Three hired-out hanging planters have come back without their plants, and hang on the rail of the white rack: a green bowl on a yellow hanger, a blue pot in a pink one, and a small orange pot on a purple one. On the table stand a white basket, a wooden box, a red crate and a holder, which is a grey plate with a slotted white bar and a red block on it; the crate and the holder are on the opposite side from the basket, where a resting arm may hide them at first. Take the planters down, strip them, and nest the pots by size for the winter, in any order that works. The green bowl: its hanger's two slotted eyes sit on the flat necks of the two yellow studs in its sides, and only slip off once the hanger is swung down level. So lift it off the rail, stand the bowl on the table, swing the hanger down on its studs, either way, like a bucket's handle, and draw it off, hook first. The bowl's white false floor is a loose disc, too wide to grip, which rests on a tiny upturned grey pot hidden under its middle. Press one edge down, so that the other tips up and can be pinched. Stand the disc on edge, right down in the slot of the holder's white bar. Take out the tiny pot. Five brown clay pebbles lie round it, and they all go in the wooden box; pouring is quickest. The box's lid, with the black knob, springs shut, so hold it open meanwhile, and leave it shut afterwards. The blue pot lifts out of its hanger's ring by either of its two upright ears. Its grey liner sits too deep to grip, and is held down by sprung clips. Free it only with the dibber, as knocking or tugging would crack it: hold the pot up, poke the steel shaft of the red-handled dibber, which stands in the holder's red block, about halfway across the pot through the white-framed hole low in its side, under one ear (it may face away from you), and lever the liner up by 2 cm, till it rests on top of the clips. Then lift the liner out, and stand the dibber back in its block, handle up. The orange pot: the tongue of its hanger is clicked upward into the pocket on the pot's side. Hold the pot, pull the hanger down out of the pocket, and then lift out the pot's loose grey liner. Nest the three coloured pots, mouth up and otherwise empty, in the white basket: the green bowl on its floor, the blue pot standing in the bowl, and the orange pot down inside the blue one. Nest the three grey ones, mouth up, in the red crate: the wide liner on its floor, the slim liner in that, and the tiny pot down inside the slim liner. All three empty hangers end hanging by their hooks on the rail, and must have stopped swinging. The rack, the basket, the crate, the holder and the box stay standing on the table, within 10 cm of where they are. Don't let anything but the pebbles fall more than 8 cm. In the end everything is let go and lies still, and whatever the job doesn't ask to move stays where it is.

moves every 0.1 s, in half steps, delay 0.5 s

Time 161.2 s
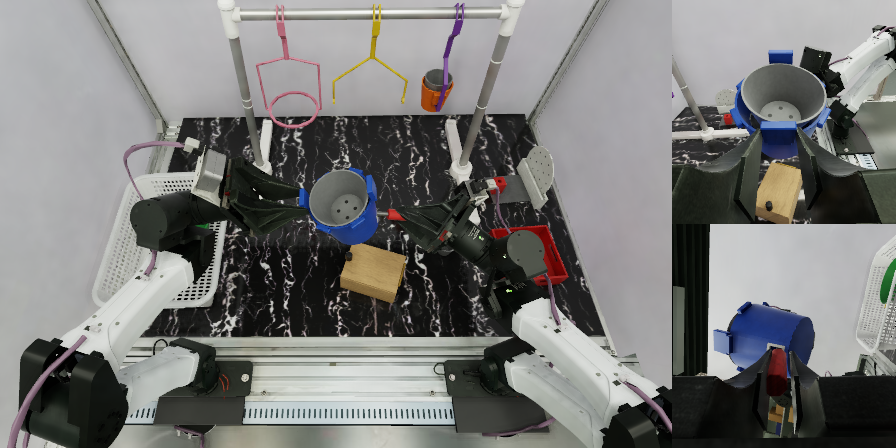C559 R523634339423473558475596512017 L487618333596474499501505400030

R505486501503502505490 L502522511487498498490
R504488500 L501518509488500500490
R503490501 L502514503494500501490
R503490501 L501512502496502505490
R504490500 L502512499
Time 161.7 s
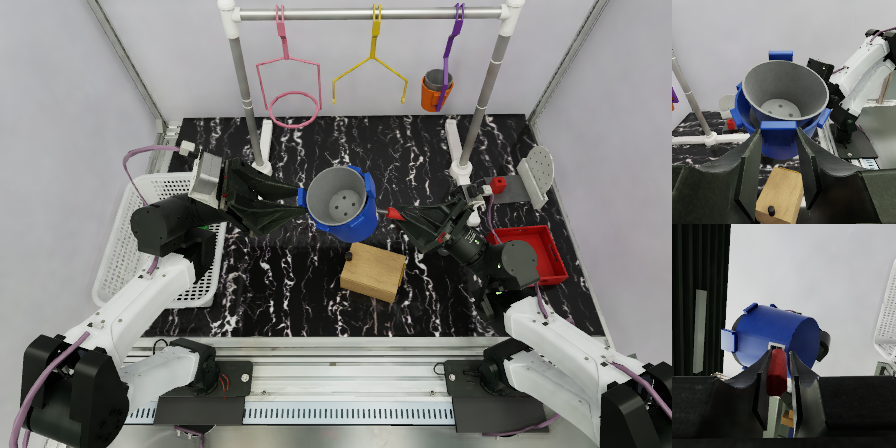C559 R524632339426466559468594513017 L487618334595470501503506400030

R503492498 L502510499499502505490
R502492499 L502510499499504505490
R502492499 L502510499498504504490
R502492499 L502510499498504504490
R502492499 L501510497
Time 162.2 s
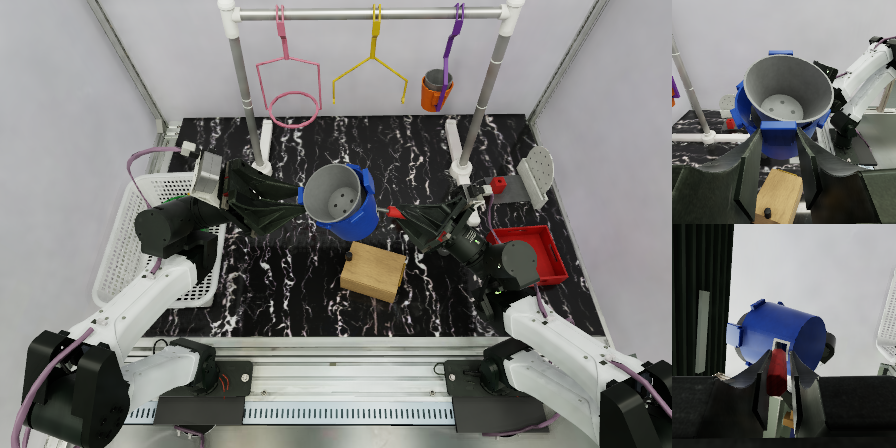C559 R524632340427466559467593513017 L487619335595468503504502400030

R501492497 L501510497
R502492499 L502508496
R502492499 L501508497
R502492499 L501506497
R501492497 L501506497
R501492497 L501504497
R501492497 L501504497
R501494497 L501502497
R501494497
R502494499
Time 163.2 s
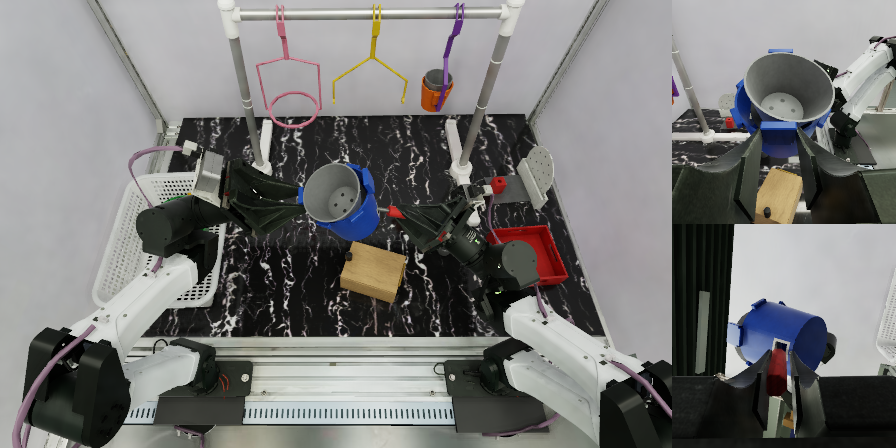C559 R524632340427466559467593513017 L487619335595469503504501400030

R500496500
hold
hold
hold
R503494501502500487490 L502494499500498504490
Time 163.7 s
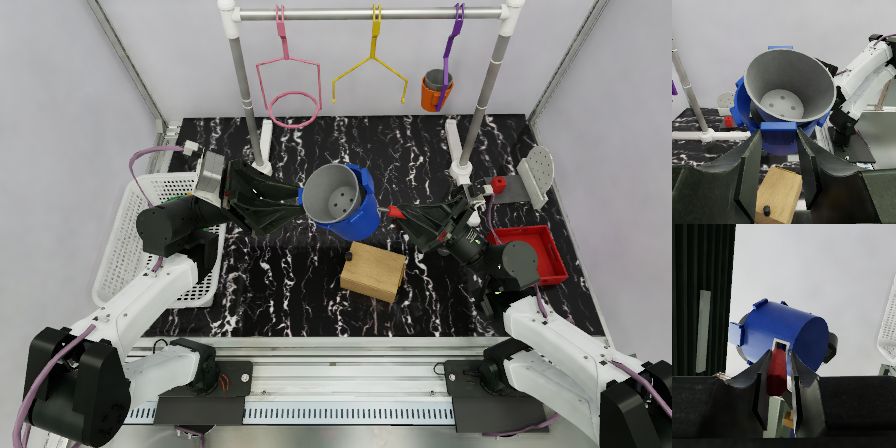C559 R524632339427465559467593514017 L487620335595469503503501400030

R505490501502500476490 L502490499501498509490
R507488500503500461490 L503484498500498512490
R508488502501500455490 L503478501504498514490
R508500505497500451490 L506478503504500514490
R506516506492498447490 L506482506503500517490
R513526506488498452490 L506488506501500518490
R519530505488498456490 L506486503501500518490
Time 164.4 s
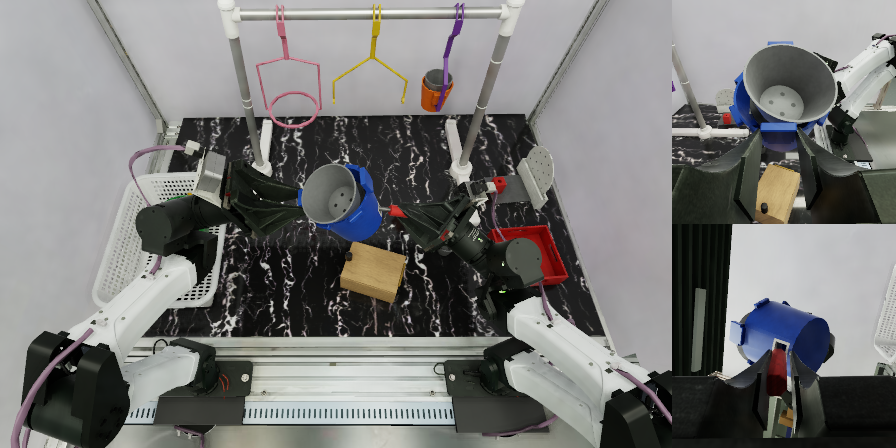C559 R525628339425468558472595517017 L487620335596472503503499400030

R529532502487496466490 L506488499503500512490
R534532498487496475490 L505490497504500507490
R537532496487494482490 L504490495506500503490
R539530495487492489490 L501486495507500500490
R540524493487490494490 L501480495511500498490
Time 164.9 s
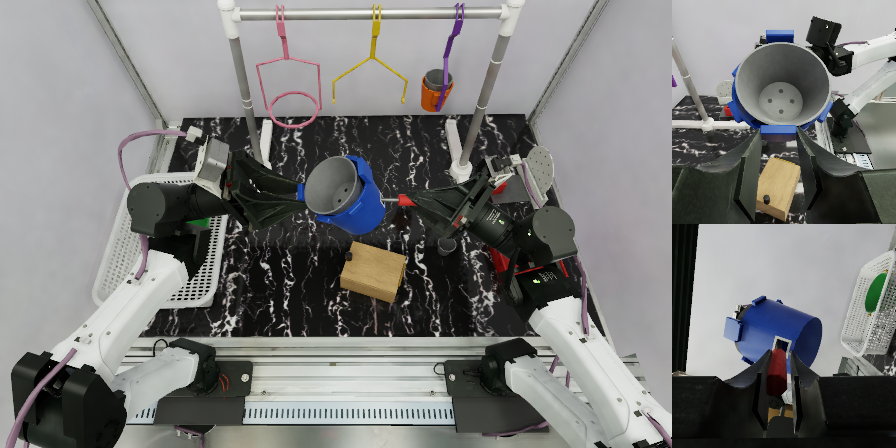C559 R528622340421484559496598521017 L487617336598480504504499400030

R540522493488490495490 L501476495512498497490
R544520492486490496490 L501474495512498497490
R550520494486490496490 L501472495511498496490
R549542513484488484490 L499466498513496495490
R547564533479486473490 L497466499515494494490
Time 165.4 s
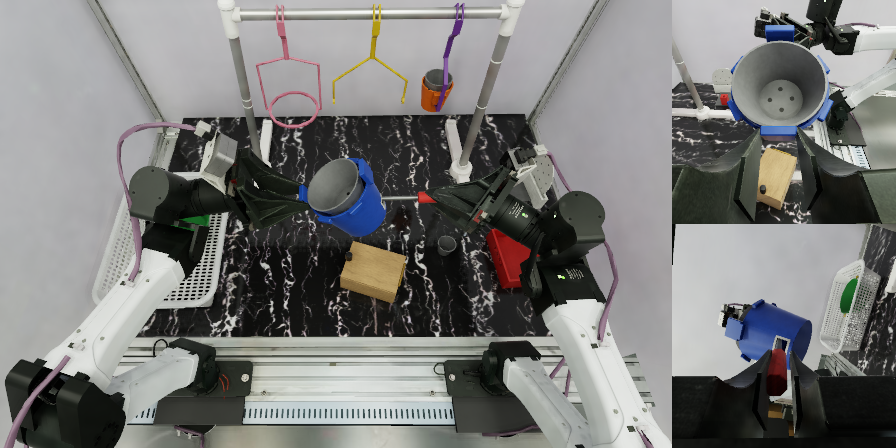C559 R537623341421491561506597522017 L488619336599485504503495400030

R536574541477486469490 L497474502510494494490
R541598553471488466490 L499486505507494496490
R543612549468492466490 L499492510502494496490
R539604535470492469490 L499496510
R538600529473492470490 L518516522501500502490
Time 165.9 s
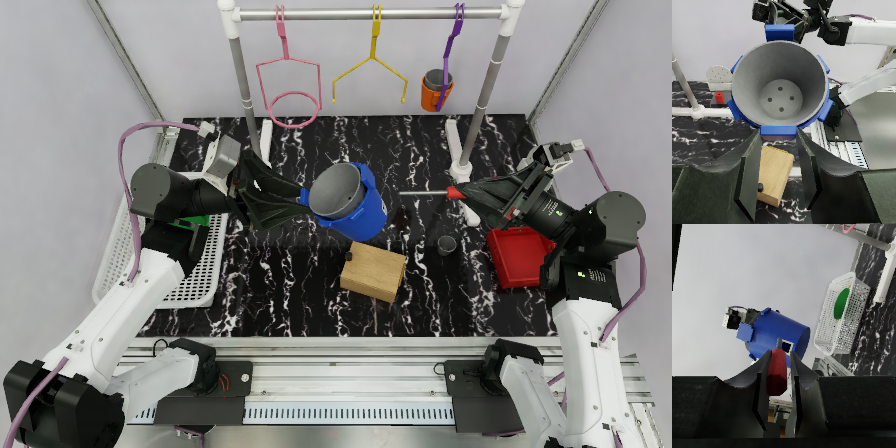C559 R548618342423492563513595528017 L488618334599486501501498400030

R536600525473492470490 L538536536501506506490
R538598529473494470490 L553554546500510512490
R541596529473496470490 L558568554499510514490
R541596527473498470490 L557570552500510516490
R542590524473498470490 L554566547500510516490
